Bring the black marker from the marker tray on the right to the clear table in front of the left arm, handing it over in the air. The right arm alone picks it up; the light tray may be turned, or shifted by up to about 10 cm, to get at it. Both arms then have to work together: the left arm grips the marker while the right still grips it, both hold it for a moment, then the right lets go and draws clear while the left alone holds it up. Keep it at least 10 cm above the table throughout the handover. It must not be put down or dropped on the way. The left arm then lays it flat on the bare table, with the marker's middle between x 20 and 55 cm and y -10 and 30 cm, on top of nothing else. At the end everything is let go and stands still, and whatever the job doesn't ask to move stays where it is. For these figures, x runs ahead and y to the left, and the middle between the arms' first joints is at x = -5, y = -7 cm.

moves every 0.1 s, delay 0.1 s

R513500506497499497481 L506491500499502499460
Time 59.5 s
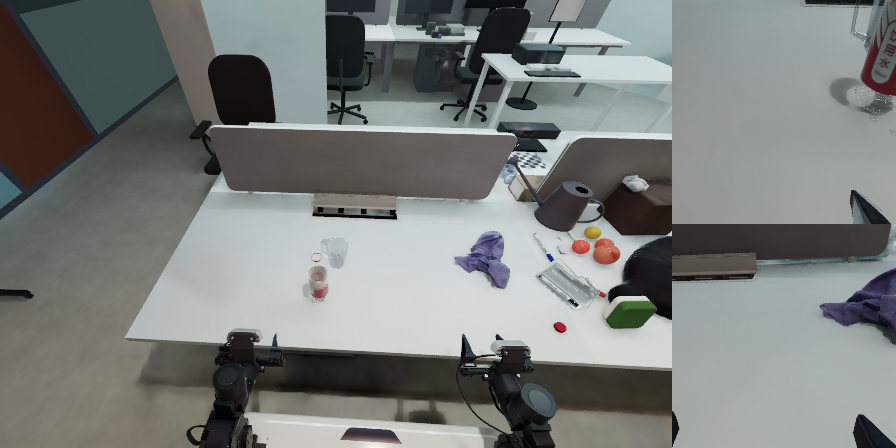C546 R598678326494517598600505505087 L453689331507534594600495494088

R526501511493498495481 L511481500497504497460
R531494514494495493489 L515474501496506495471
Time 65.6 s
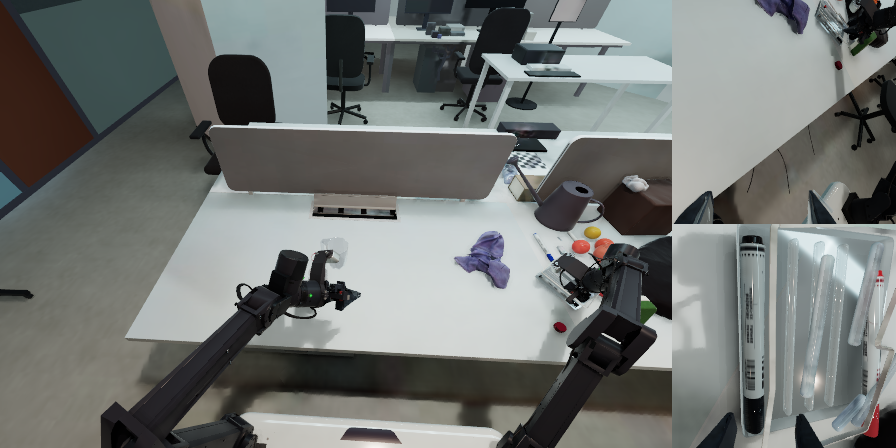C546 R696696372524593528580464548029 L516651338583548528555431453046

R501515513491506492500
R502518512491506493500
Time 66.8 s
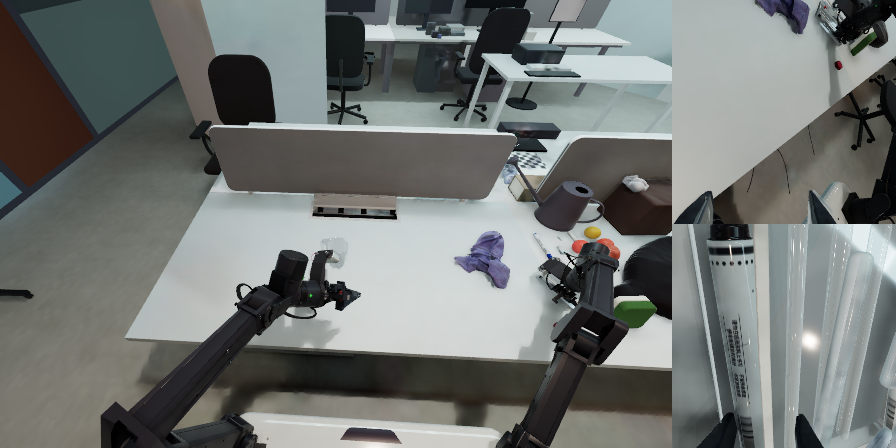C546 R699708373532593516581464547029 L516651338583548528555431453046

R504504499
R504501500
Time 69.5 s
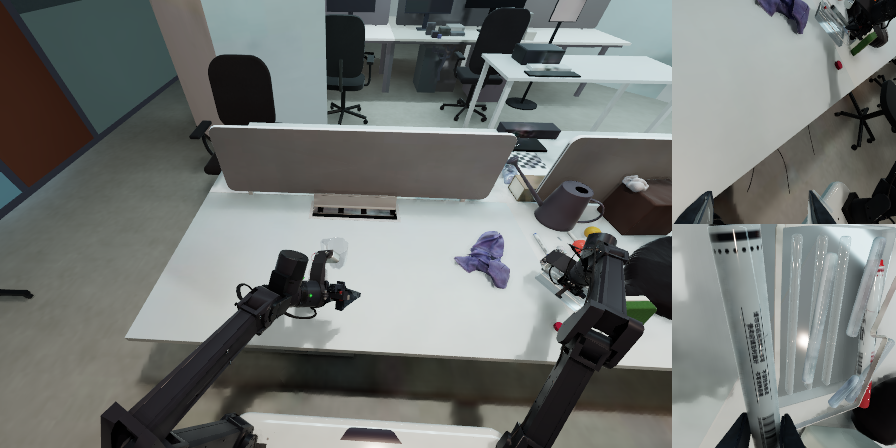C546 R691692370533593518580463547015 L516651338583548528555431453046

hold
hold
hold
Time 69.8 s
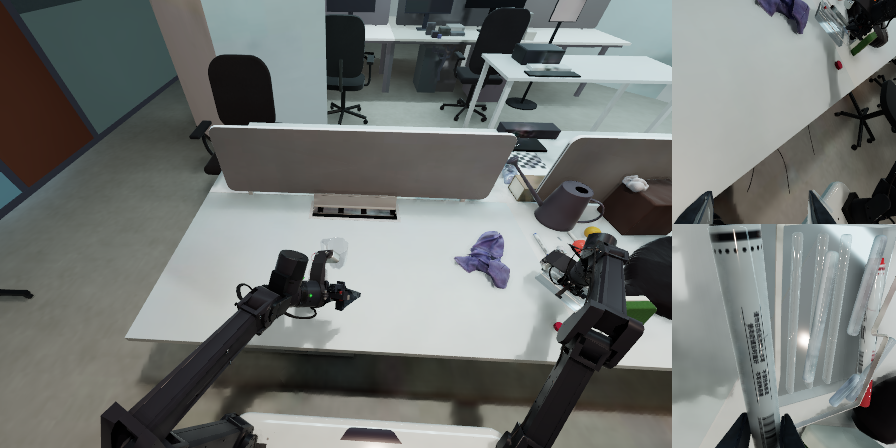C546 R691692369533593517580463547015 L516651338583548528555431453046

hold
hold
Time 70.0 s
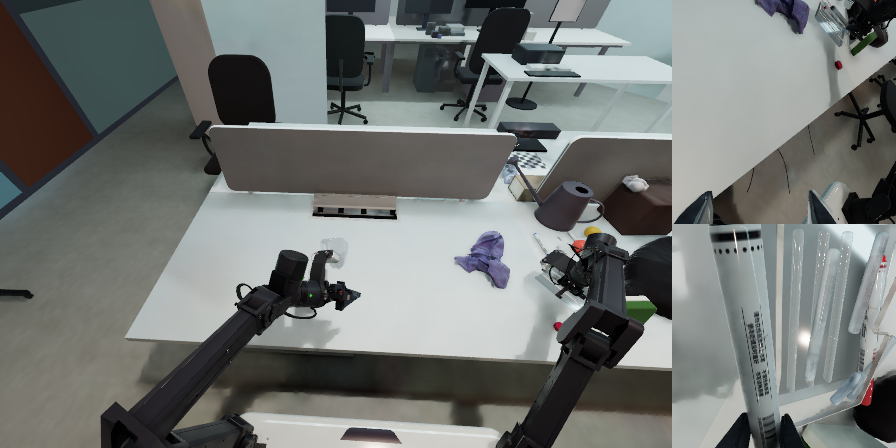C546 R691692369533593517580463546015 L516651338583548528555431453046

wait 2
R497500502
R489498508503500501490
R477496517506500502490
R463492527510500504490
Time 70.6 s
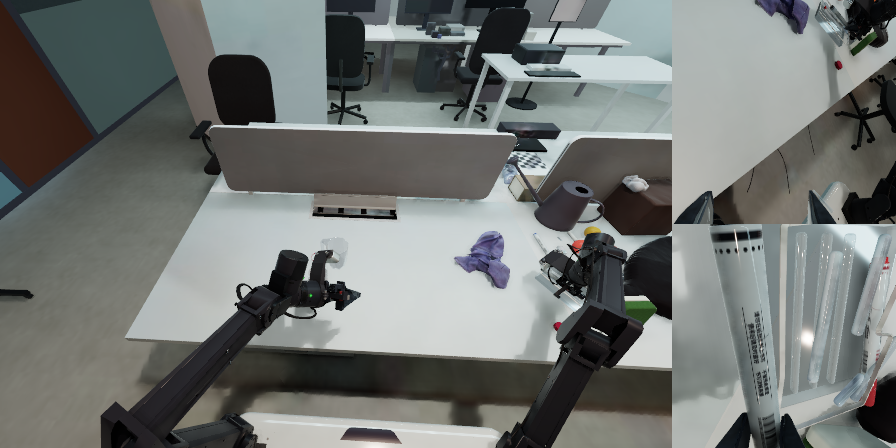C546 R688693371533593517581463545014 L516651338583548528555431453046

R451486535514500506490
R439484538517500508490
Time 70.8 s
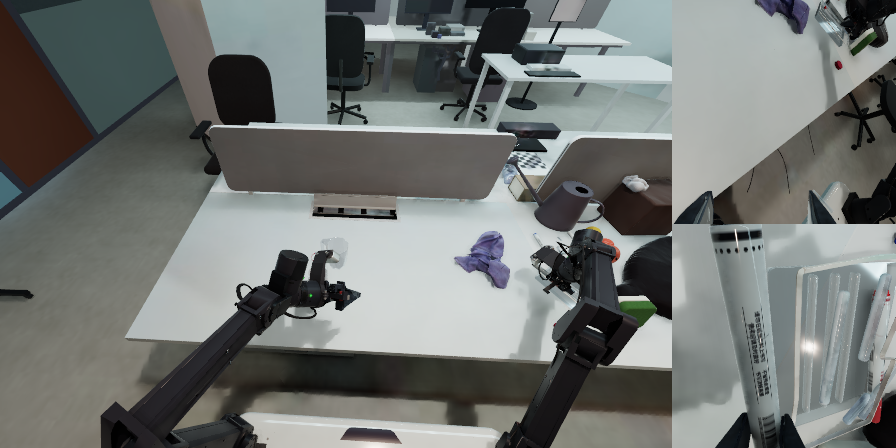C546 R679691377530592524582462543014 L516651338583548528555431453046

R428484539518500511490
R417482538520500514490
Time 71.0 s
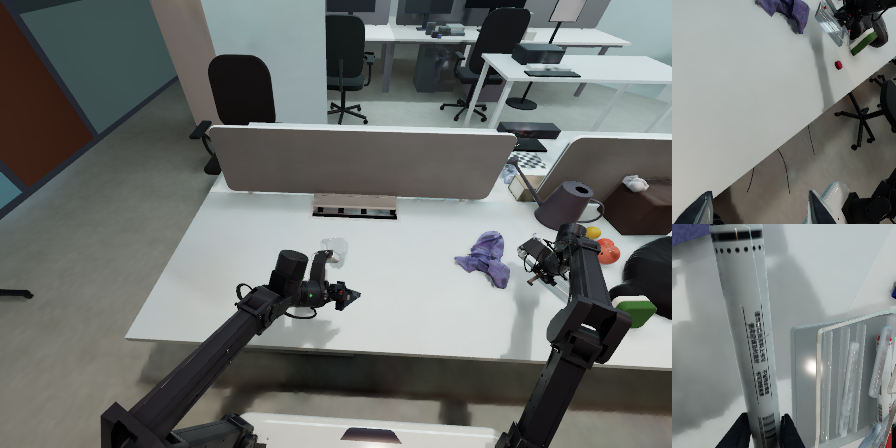C546 R669689382527591530583462540014 L516651338583548528555431453046

R407480534520500517490
R399478527519500520490
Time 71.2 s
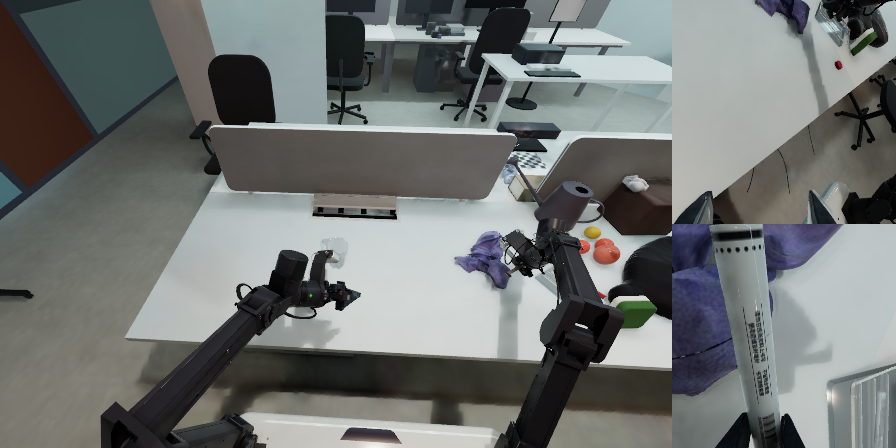C546 R649686391516589543587466536014 L516651338583548528555431453046

R392476518518499524490
R387476508516498527490
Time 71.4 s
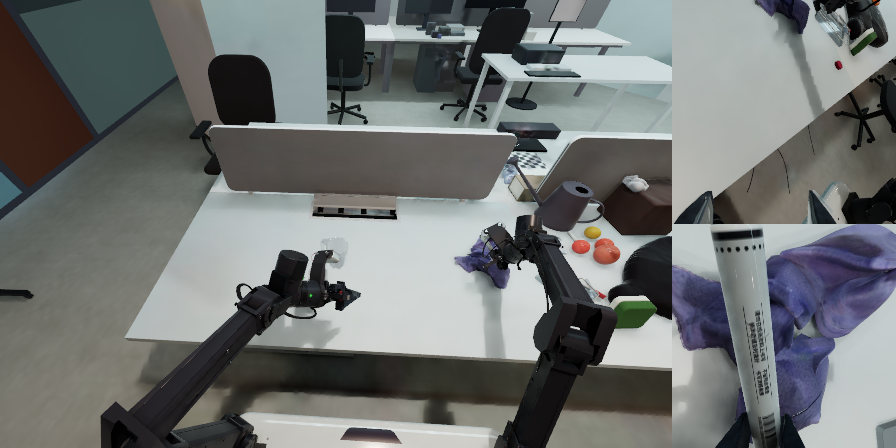C546 R633683394508586550590472534014 L516651338583548528555431453046

R385476497514497529490
R385476485511496531490
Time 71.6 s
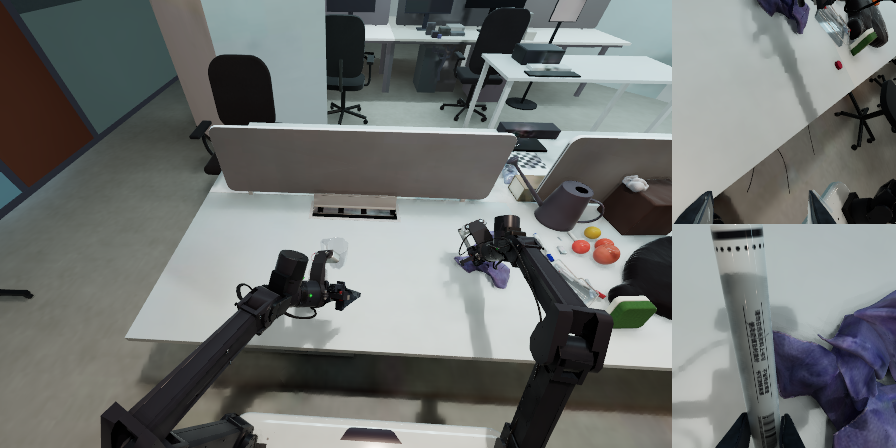C546 R611680395493581558593484534014 L516651338583548528555431453046

R388476473507494532490
R393476462504493532490
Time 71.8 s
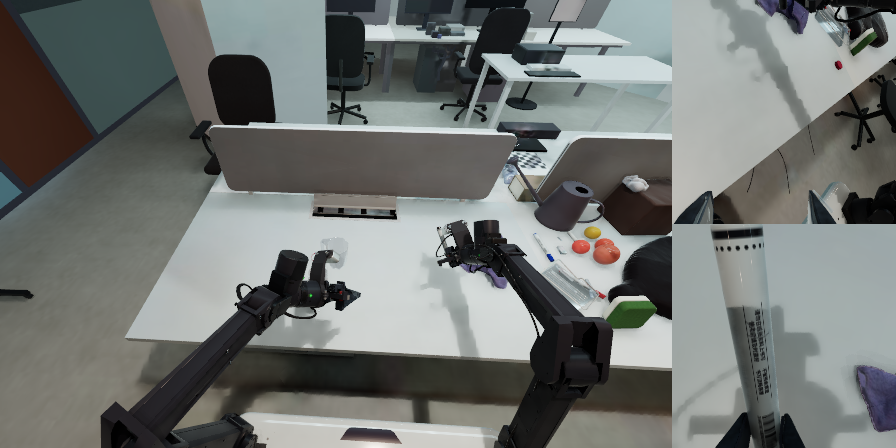C546 R584675390473574562593503537014 L516651338583548528555431453046

R400478452501492532490
R409479445498490531490
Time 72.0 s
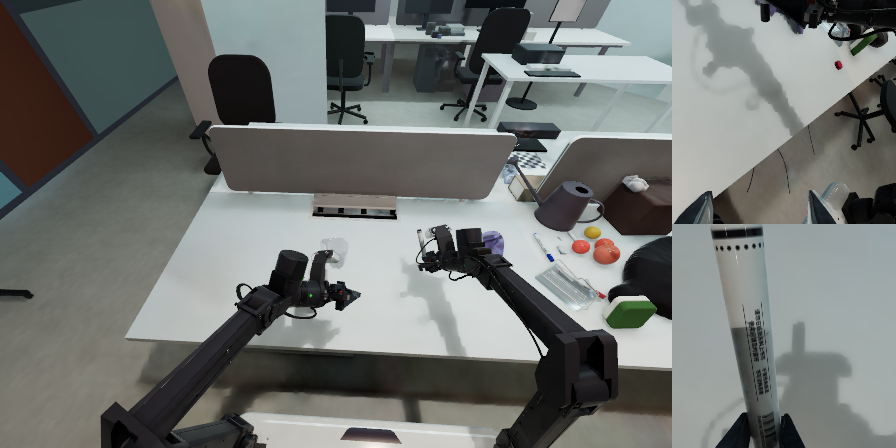C546 R564672381456566561589520542014 L516651338583548528555431453046

R420481440495489530490
R430483437493489528490
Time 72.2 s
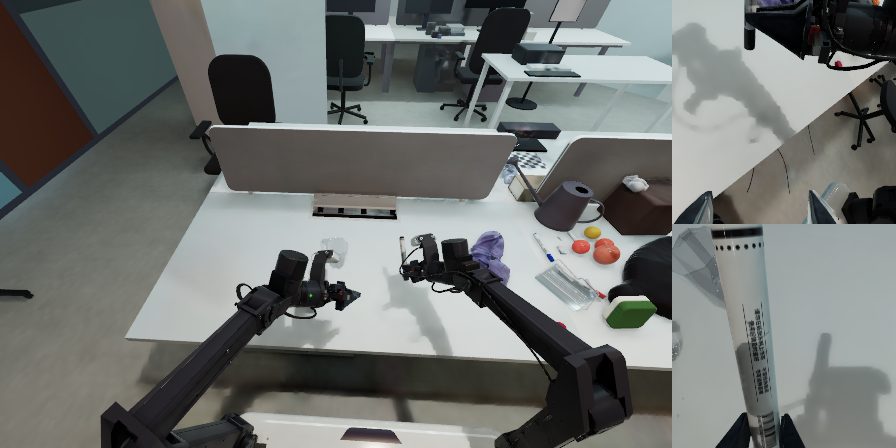C546 R551670372445561557583533546014 L516651338583548528555431453046

R441484436491489525490
R452485439491489522490
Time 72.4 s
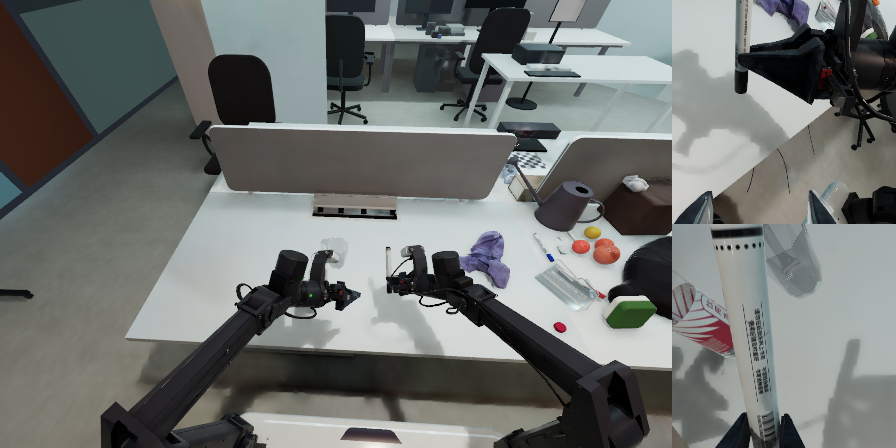C546 R535668357429552547570551549014 L516651338583548528555431453046

R462488444491489518490
R470490450492490515490
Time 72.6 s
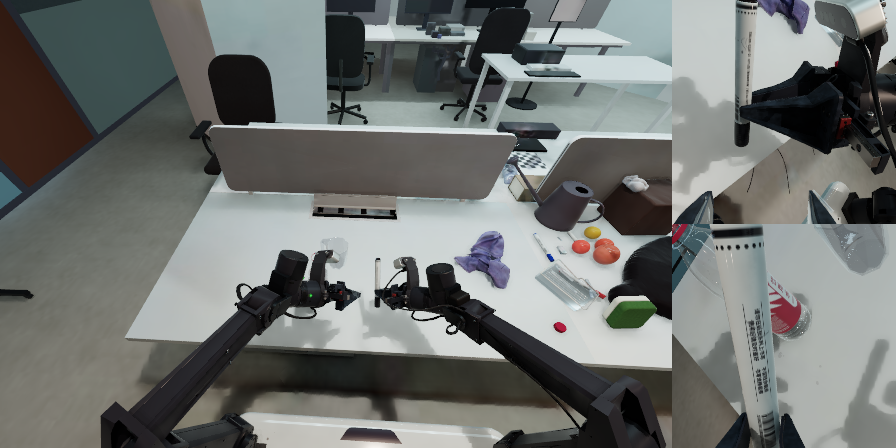C546 R528666346420546540561562549014 L516651338583548528555431453046

R478492458493492512490
R485493469495494510490
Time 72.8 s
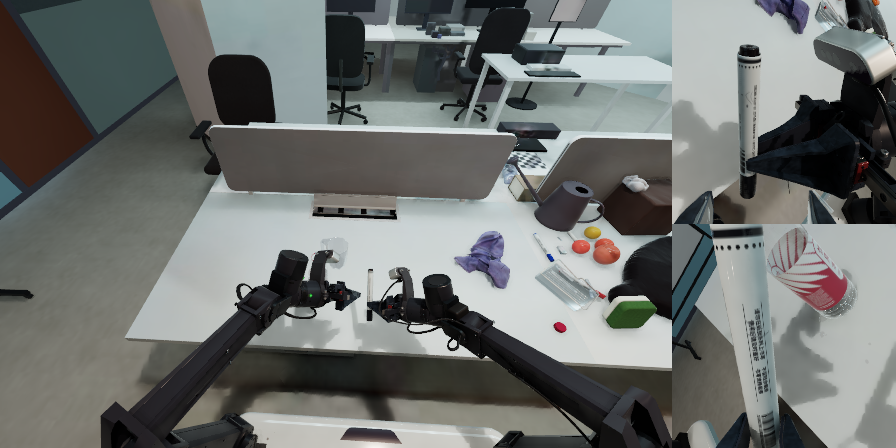C546 R523665337415542533553569549014 L516651338583548528555431453046

R490494482497496507490
R495495493500497504490
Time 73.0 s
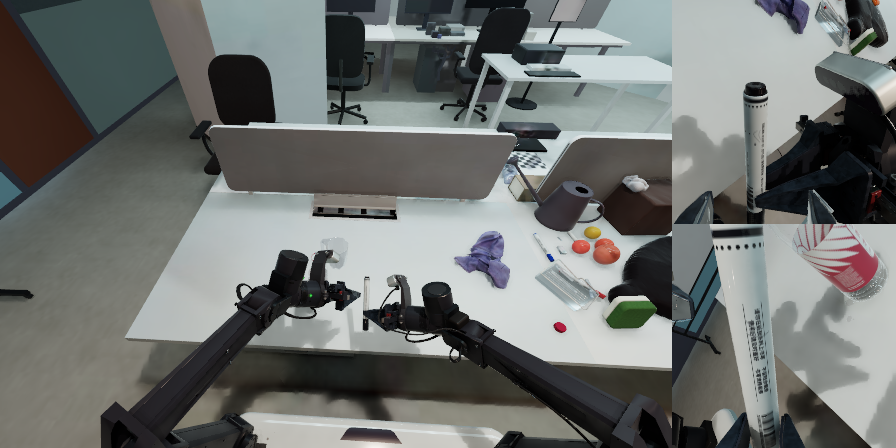C546 R521665334413539530549573548014 L516651338583548528555431453046

R497496498501498502490
R498497499
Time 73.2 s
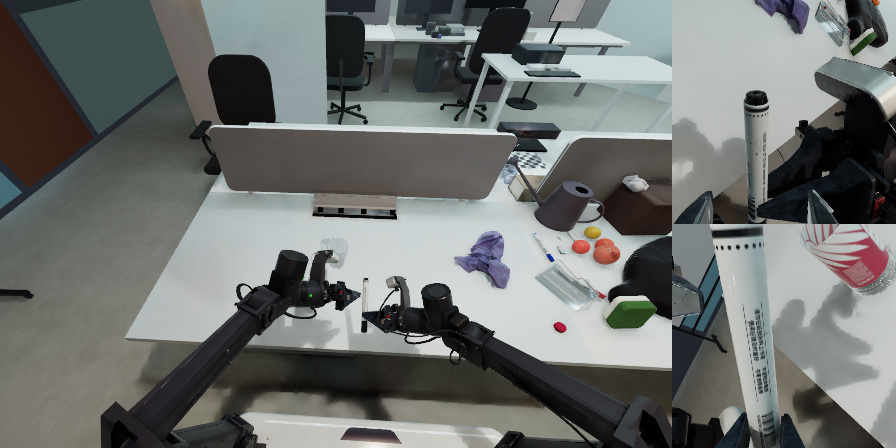C546 R521665333413539529549573548014 L516651338583548528555431453046

R499497499
R498497499
R498497499
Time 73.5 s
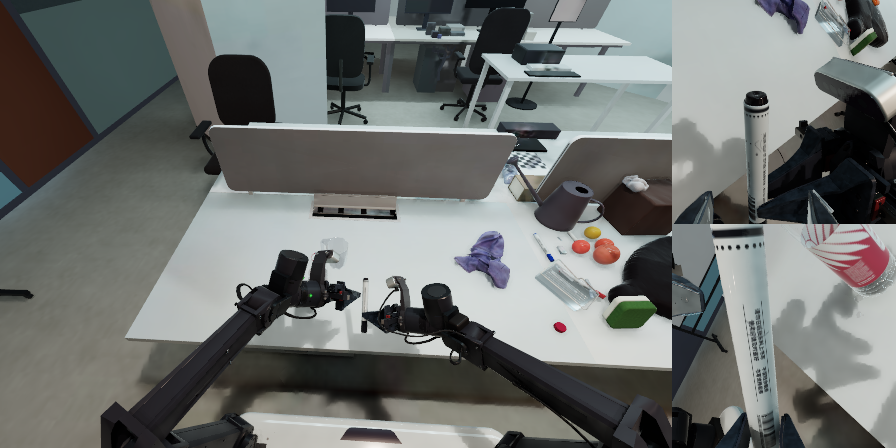C546 R521665333413539529549573548014 L516651338583548528555431453046

R499497500
hold
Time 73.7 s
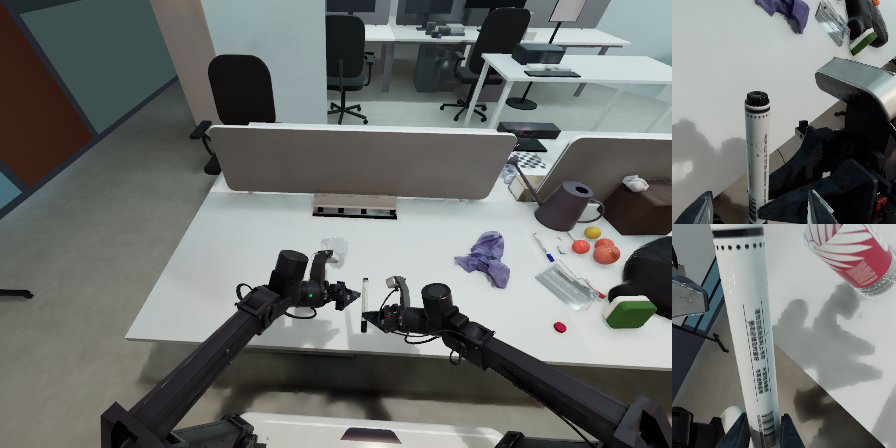C546 R521664333412538529548573548014 L516651338583548528555431453046

hold
hold
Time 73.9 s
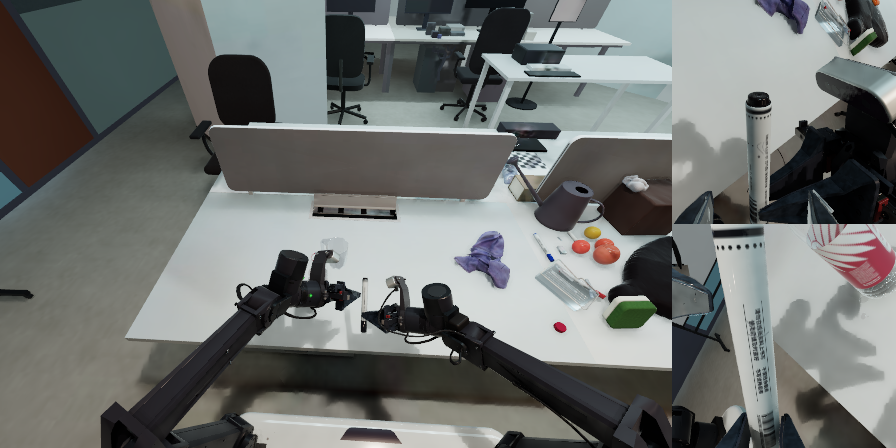C546 R520664333412538529547573549014 L516651338583548528555431453046

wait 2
L507505504
L512508507
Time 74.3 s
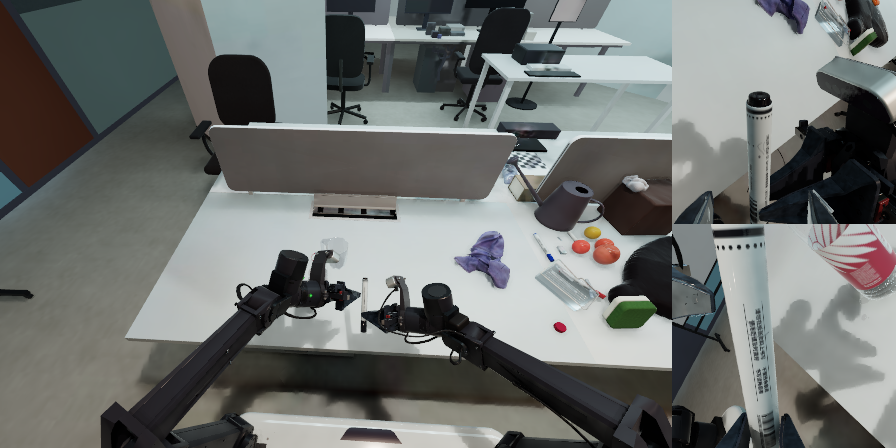C546 R520664333412538529547573549014 L517651338583548528555431452046

L514510509
L511507510
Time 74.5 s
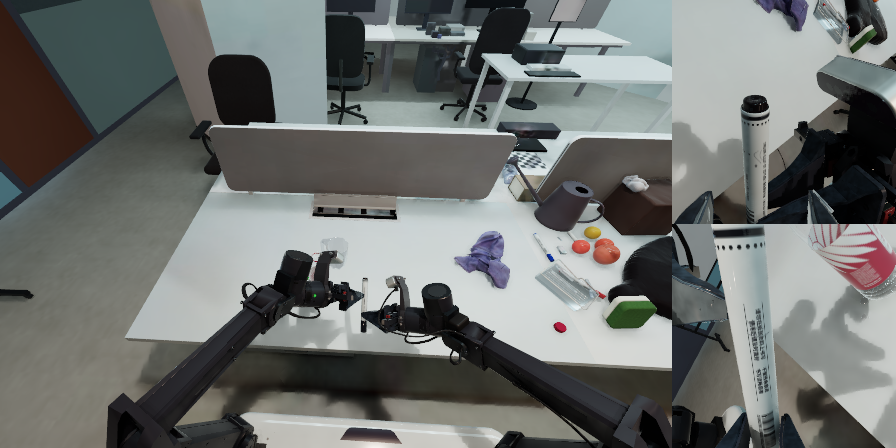C546 R520664333412538529547573549014 L520653339584548527555431452046

L509505509
L506504507
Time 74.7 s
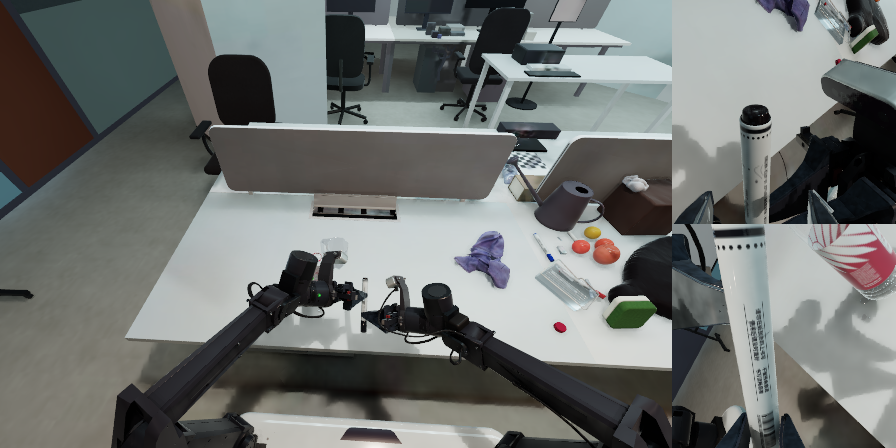C546 R520664333412538529547573549014 L522655340583548527555431453046

L505502506
L506503506
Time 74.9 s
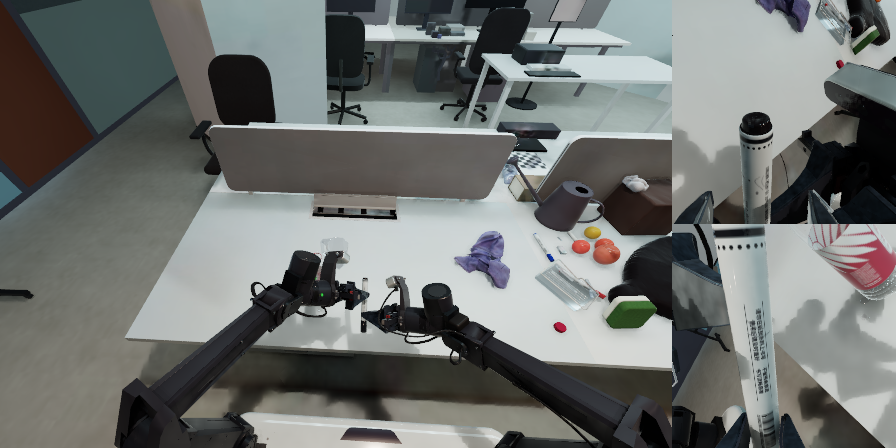C546 R520664333412538529547573549014 L523655340584548527555431452046

L506504507
L506504507
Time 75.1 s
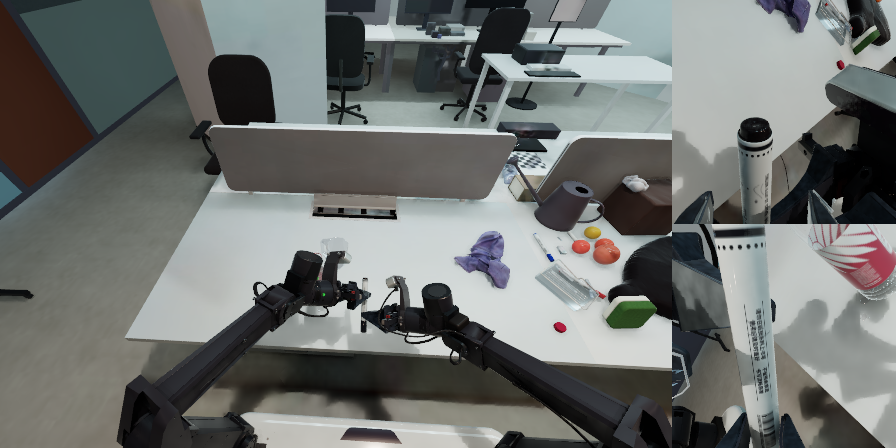C546 R520664333412538529547573549014 L524656341583548527555431452046

L504502506
L502500504
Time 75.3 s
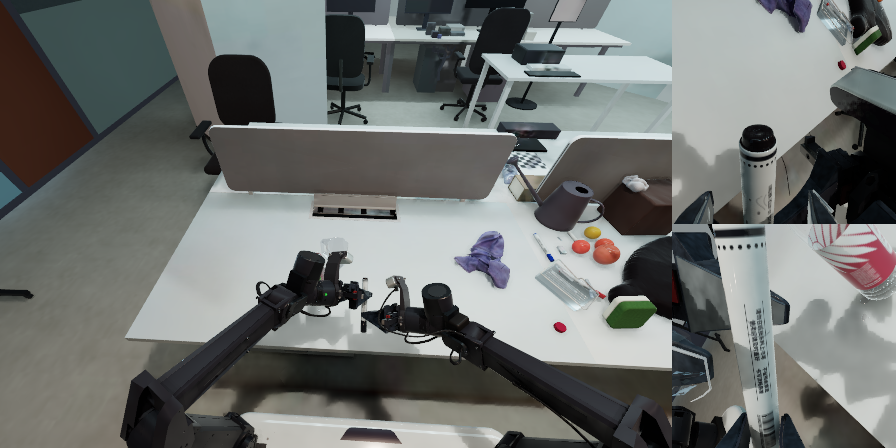C546 R520664333412538529547573549014 L524657341583548527555431453046

L501499504
L501499504
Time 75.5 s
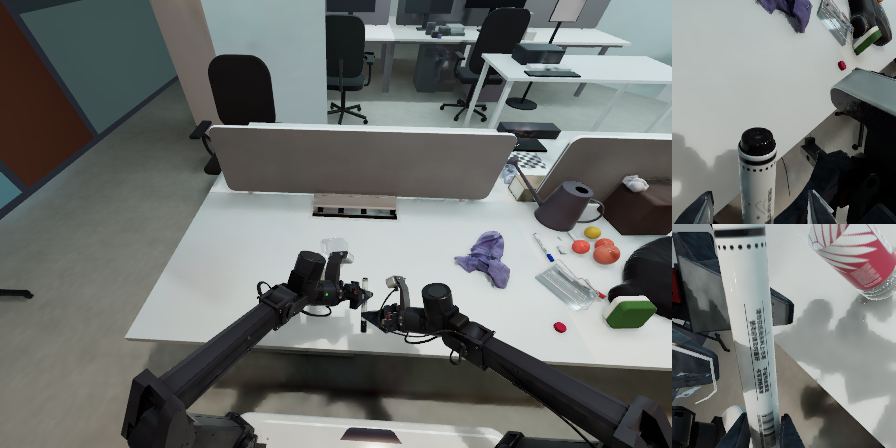C546 R520664333412538529547573549014 L525657341583548527555431453046

L501499503
L500499503
L500498503
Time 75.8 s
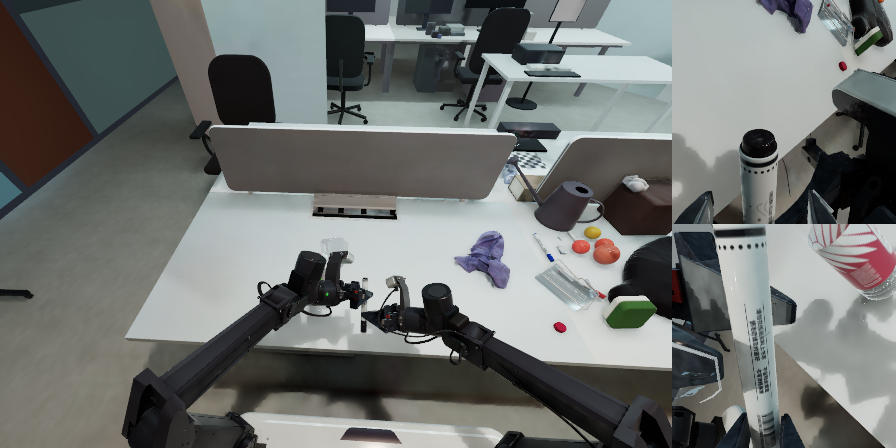C546 R520664333412538529547573549014 L525657342583548527555431453046

L500499502
hold
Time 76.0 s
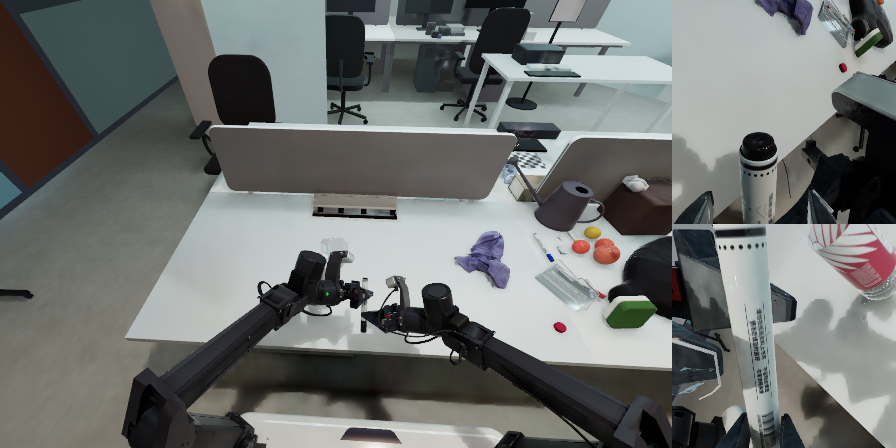C546 R520664333412538529547573549014 L525656342583548528555431453046

hold
hold
L500500500499500500460
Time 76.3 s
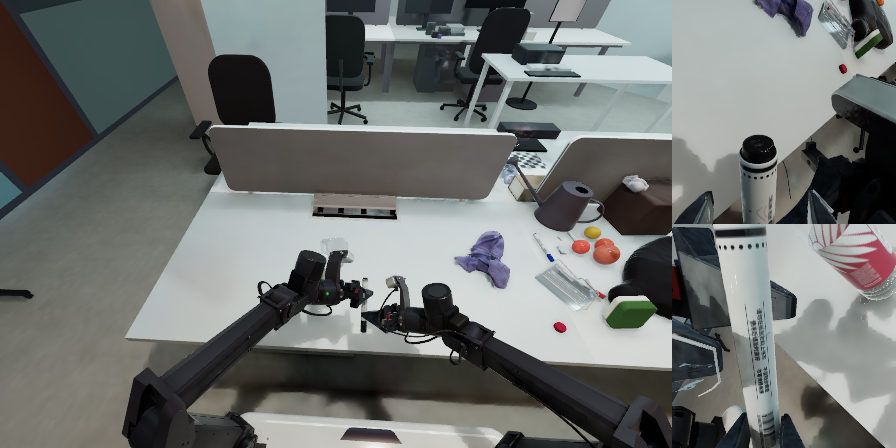C546 R520664333412538529547573549014 L525656342583548528555431453046

L500500500499500500460
L500500500499500500469
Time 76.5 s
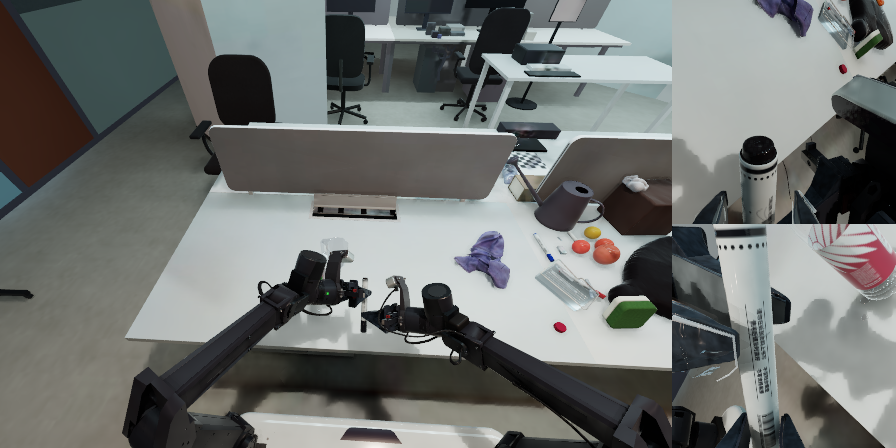C546 R520664333412537529547573549014 L525656343583548528556431453015

L500500498500501499486
L500500498500501500486
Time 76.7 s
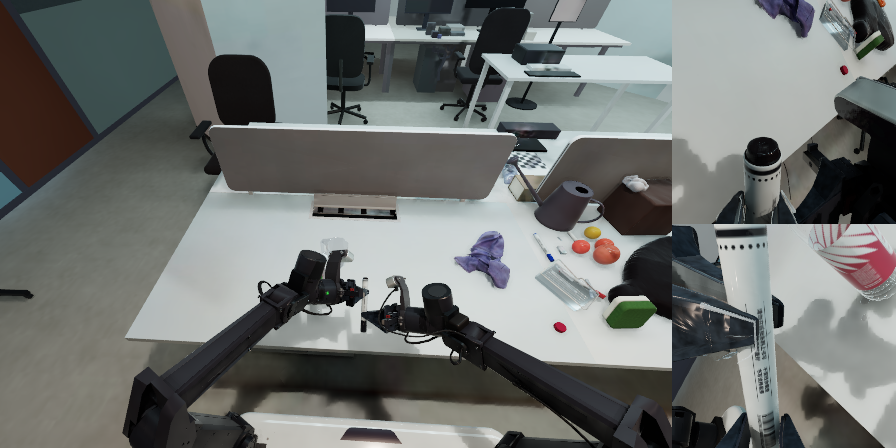C546 R520664333412538528547573549014 L525657342583548528556432453015

L501500498500501500486
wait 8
R500500500500501500536
R500500500500501500536
R500500500500500500529
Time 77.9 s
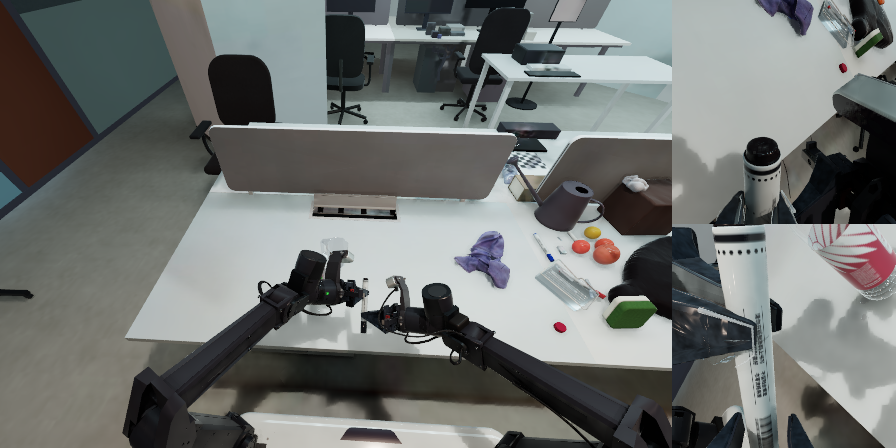C546 R521664333412538529548573549041 L525657341584548527555431453015

R500499500500500501509 L499500503
R499500499 L499500503
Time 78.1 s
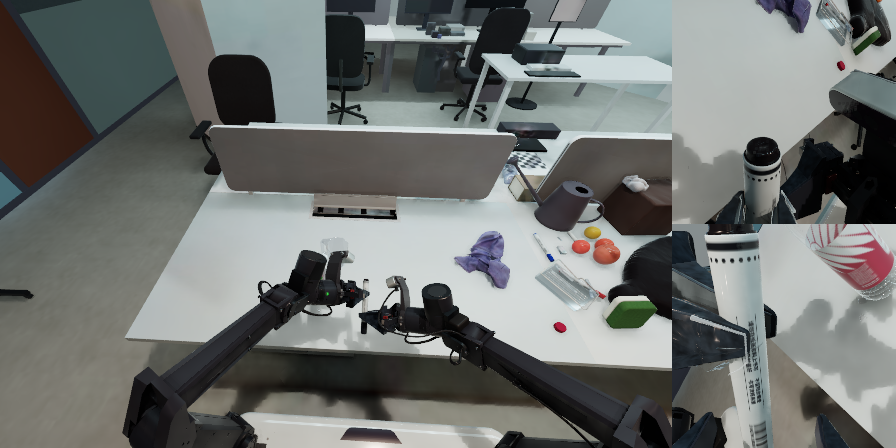C546 R521664333412538529548573549049 L525657341584548527555431453015

R499500499 L499500503
L499500503
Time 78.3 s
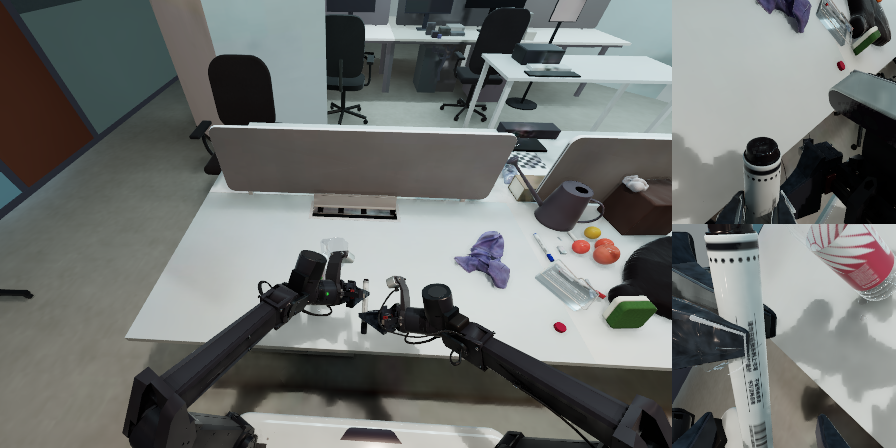C546 R520664333412537529547573549049 L525657342583548527555431453015

R510491497500502500500 L499499502
R520483495500505500500
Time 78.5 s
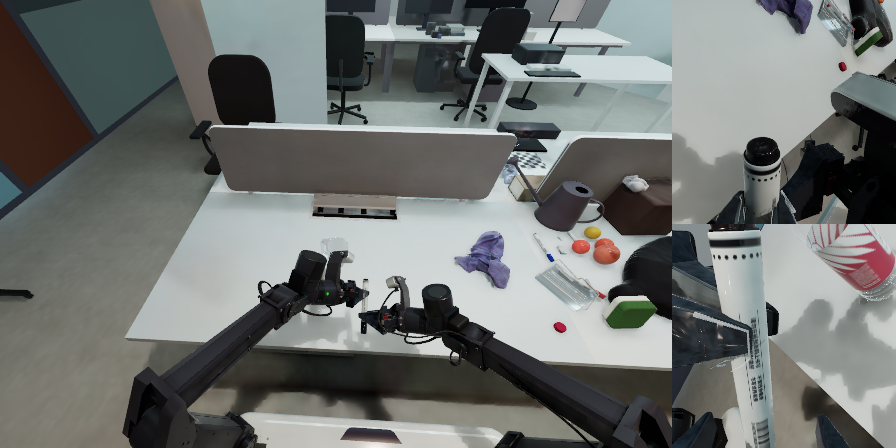C546 R521663332412537530547573549049 L525657342583548527555431453015

R528479495500508499500
R531483497498509498500
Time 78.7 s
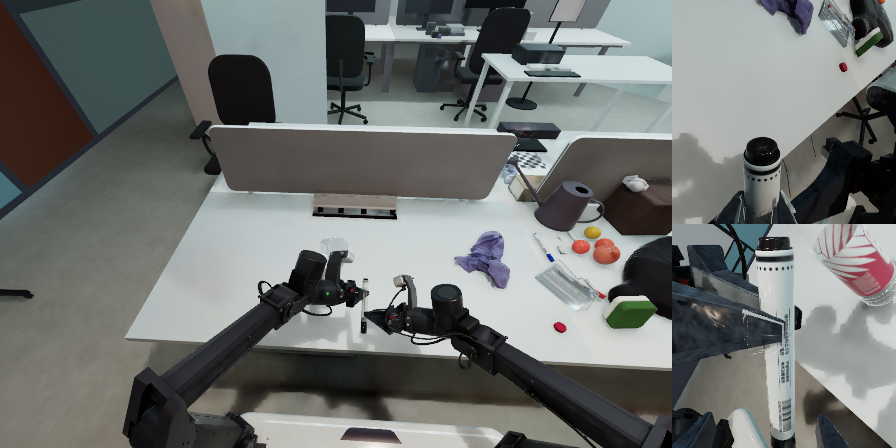C546 R525658331412535533548573549049 L525657342583548527556431453015

R531485497498509498500
R531482498498509499500 L491500501498499502490
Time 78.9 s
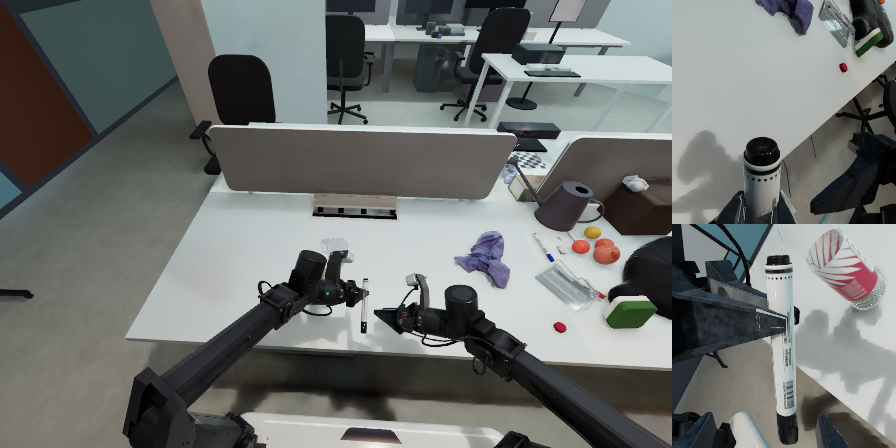C546 R532654330415536539552573545049 L525657342583548528556431453015

R531480499498509499500 L483501501497498505490
R531480500498509499500 L478502499496498506490
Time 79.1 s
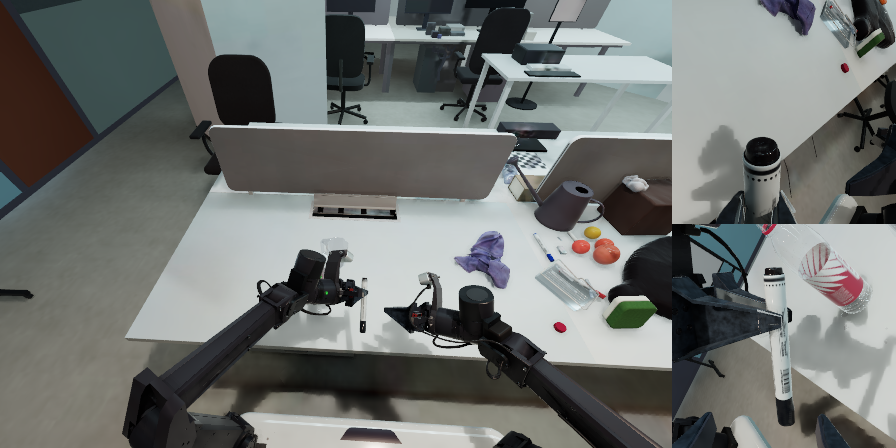C546 R538649330417536543554573542049 L522656343582550529558432454015

R526485500498508499500 L471505499494498509490
R522488500498506499500 L464507500492498511490
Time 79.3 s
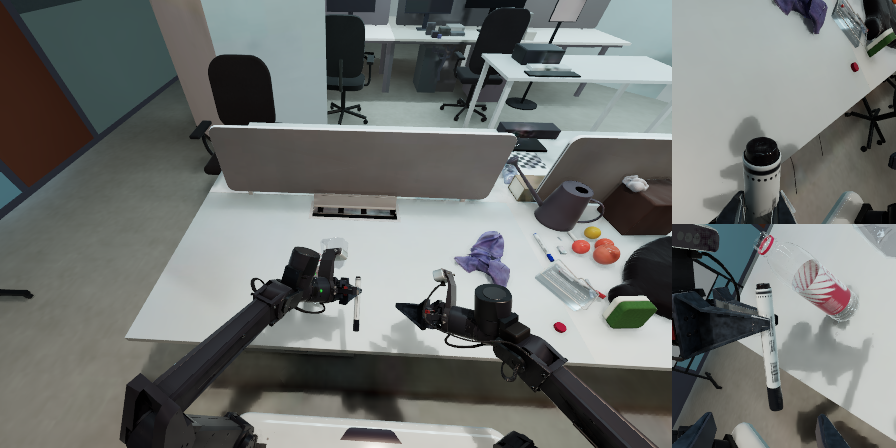C546 R543645330420536548556573539049 L517656344578555529562434457015

R519491500498505499500 L464509499491498511490
R511496499499503499500 L465513499491498512490
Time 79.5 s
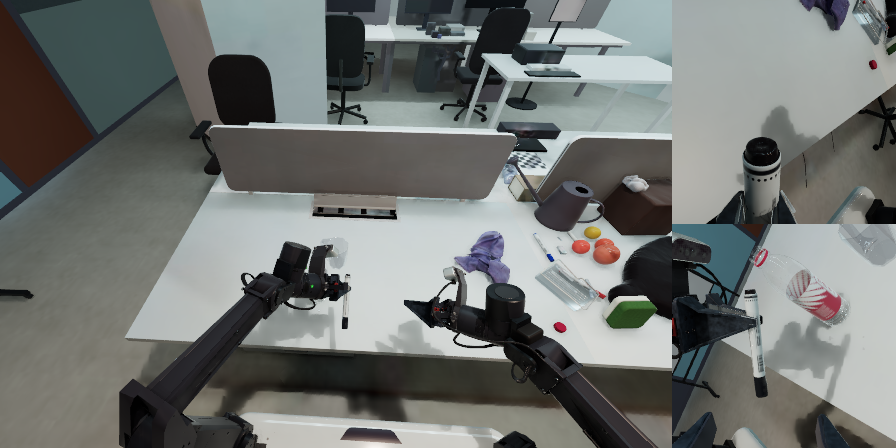C546 R546643330421536550557573537049 L512656345575559530566437460015

R504500499 L464515500490498512490
L465514501491498512490
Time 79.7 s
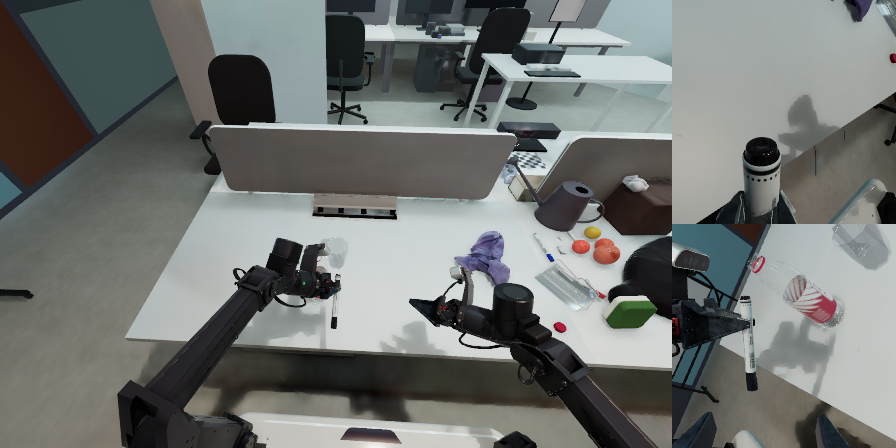C546 R548642330422536551558573536049 L503658346568567528573441465015

L465516502491498512490
L465518503491498512490
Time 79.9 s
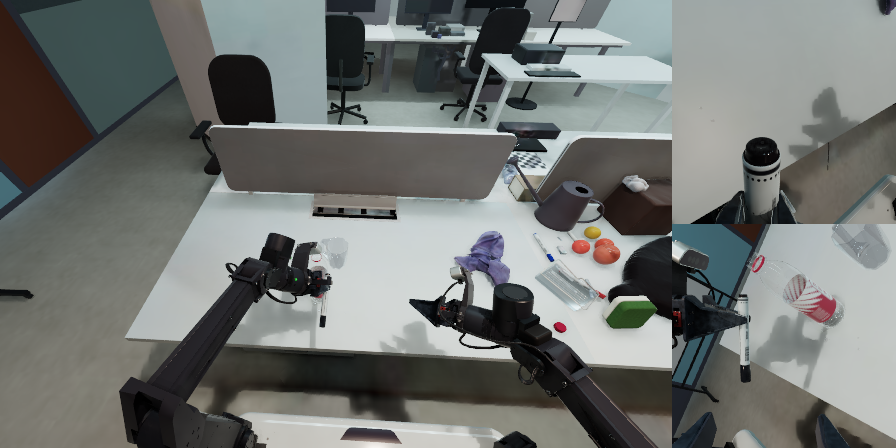C546 R548642330422536551558573536049 L497660348563573526577445469015

L466518503491498512490
L467519503490498512490
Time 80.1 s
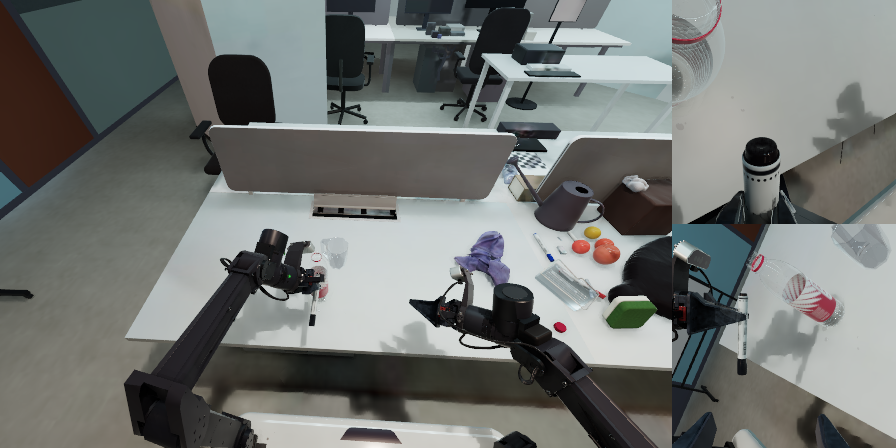C546 R548642330422537551558573536049 L490663350556579525582450473015

L467521504490497512490
L468522504491497511490
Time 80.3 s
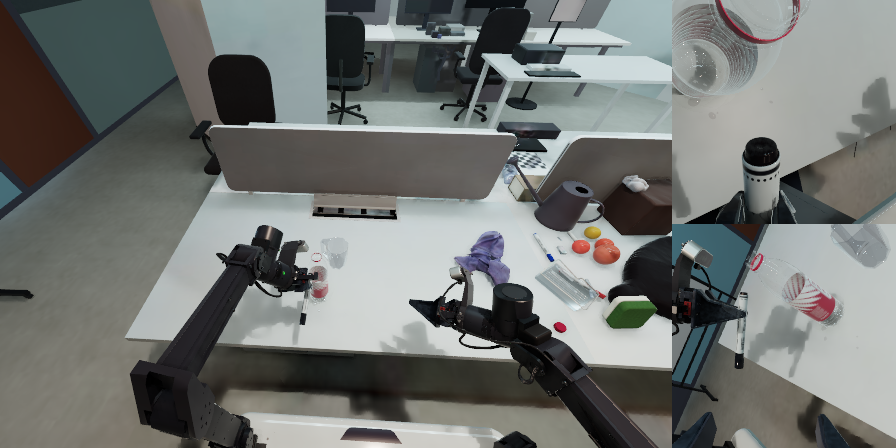C546 R548642330422537551558573536049 L486665351552583523585453476015

L469522504491497511490
L469524505491497512490
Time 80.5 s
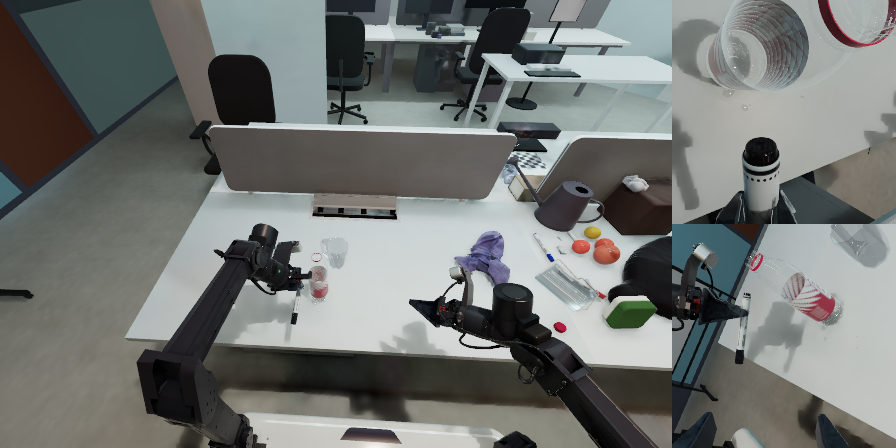C546 R548642330422537551558573536049 L478670354543588520590460481015

L471524504490498512490
L472526504490497511490
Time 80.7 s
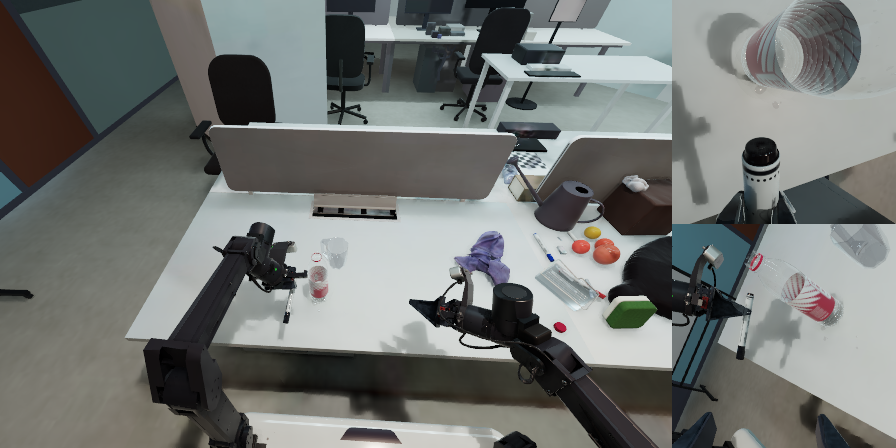C546 R548642330422537551558573536049 L472674356536592517593467484015

L473528504490497511490
L475528504491497511490
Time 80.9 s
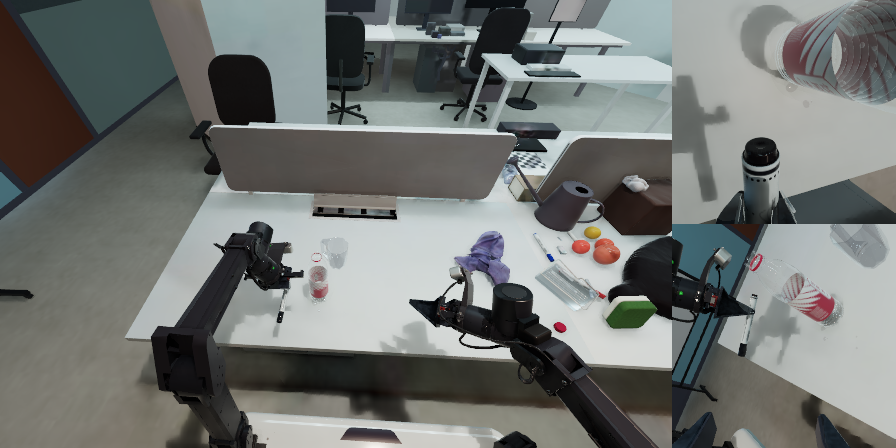C546 R548642330422537551558573536049 L467679358529595514595473488015

L477530504491497512490
L478532504491497512490
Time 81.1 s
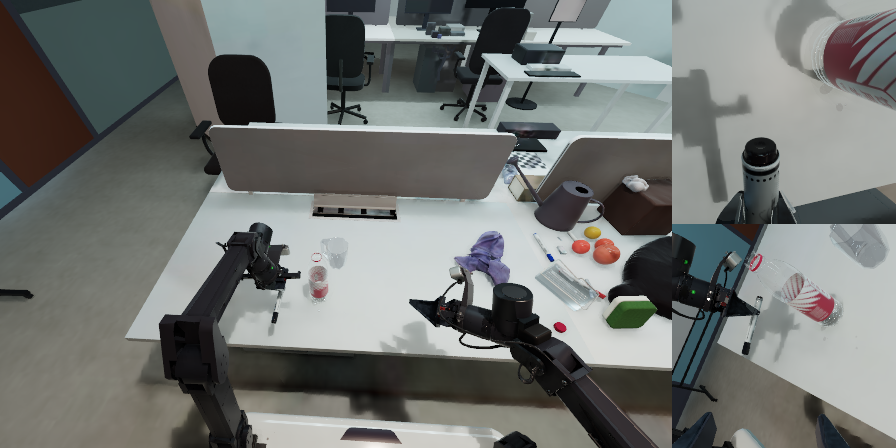C546 R548642330422537551558573536049 L464683359523597511597478490015

L479532504491496511490
L481533503492496510490
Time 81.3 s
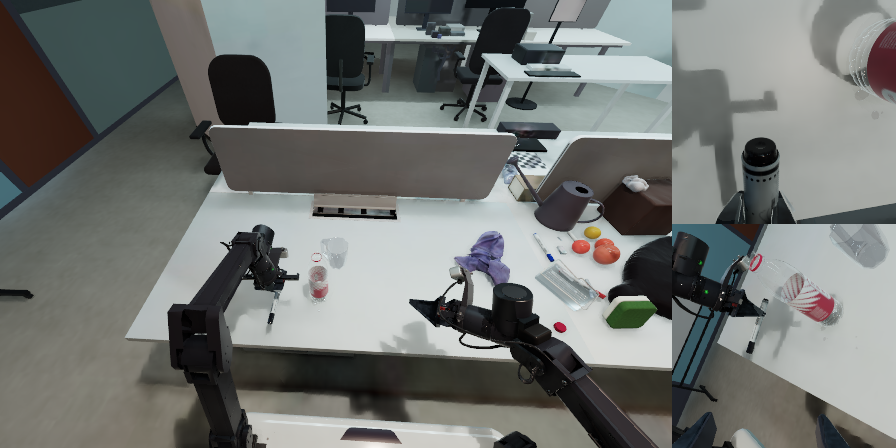C546 R548642330422537551558573536049 L459691361514599506599486492015

L484534503492496510490
L487533501493496509490
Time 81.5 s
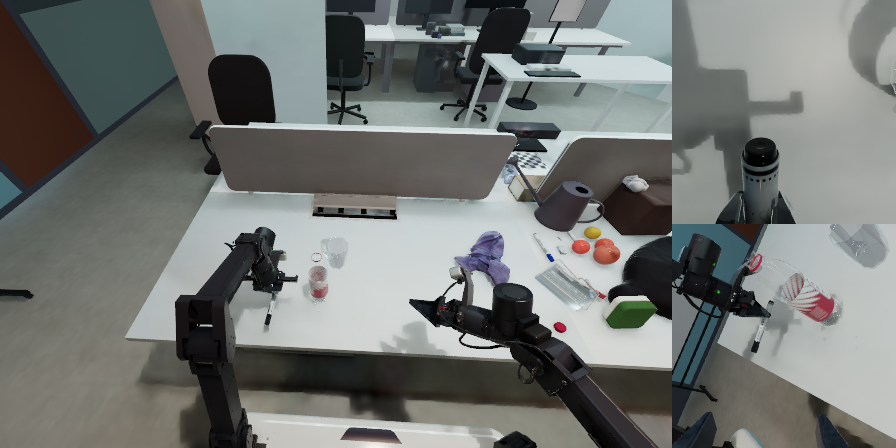C546 R548642330422537551558573536049 L457695362510599504599491494015

L491522498494497506490
L494518497496498503490
